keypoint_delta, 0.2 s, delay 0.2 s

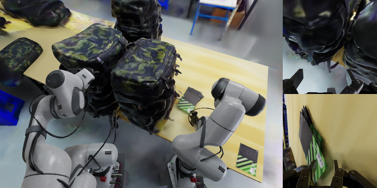R 422 1213 545, -3 59 81, -1 81 -59, 40. L -293 730 473, 3 90 44, 100 -3 0, 88. Camera 1250, -1 85 53, 100 1 0

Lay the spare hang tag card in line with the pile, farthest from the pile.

R493499501498496502502497504 L500500500505500500496500500
